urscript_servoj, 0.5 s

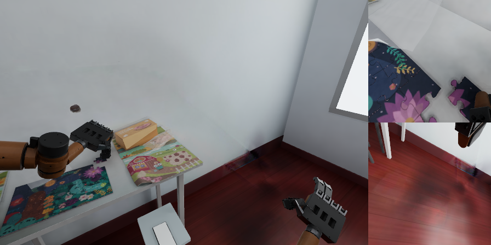R joints 115 -95 57 30 -83 -104 -27, 668 -516 -141, 69 14 -71, -17 99 3, 150, tips -94 -46 167, -184 -206 115, -161 -231 111, -37 -90 42, -19 -109 34. L joints -32 39 -144 100 -9 -59 96, 843 430 25, 17 23 -96, 87 42 26, 51, tips -97 75 148, -104 126 151, -80 145 150, -37 91 42, -18 109 35. Torso joints 299. Base. Camera 83 1 530, 91 1 -41, 1 -100 -1
servoj([2.0025, -1.6628, 1.0017, 0.5222, -1.4422, -1.8153, -0.4704]) # right
rq_move(0) # right
set_thumb([-0.094, -0.046, 0.167]) # right
set_index([-0.184, -0.206, 0.115]) # right
set_middle([-0.161, -0.231, 0.111]) # right
set_ring([-0.037, -0.090, 0.042]) # right
set_little([-0.019, -0.109, 0.034]) # right
servoj([-0.5670, 0.6871, -2.5045, 1.7489, -0.1538, -1.0352, 1.6683]) # left
rq_move(169) # left
set_thumb([-0.097, 0.075, 0.148]) # left
set_index([-0.104, 0.126, 0.151]) # left
set_middle([-0.080, 0.145, 0.150]) # left
set_ring([-0.037, 0.091, 0.042]) # left
set_little([-0.018, 0.109, 0.035]) # left
set_torso([0.299])
set_base([0.000, 0.000, 0.0000])

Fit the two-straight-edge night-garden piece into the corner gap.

set_index([-0.184, -0.206, 0.116]) # right
set_middle([-0.160, -0.231, 0.112]) # right
set_ring([-0.038, -0.091, 0.042]) # right
servoj([-0.5636, 0.6964, -2.5011, 1.7352, -0.1540, -1.0288, 1.6703]) # left
rq_move(170) # left
set_thumb([-0.097, 0.076, 0.148]) # left
set_ring([-0.038, 0.091, 0.042]) # left
set_little([-0.019, 0.109, 0.034]) # left
set_base([0.000, 0.000, -0.0003])
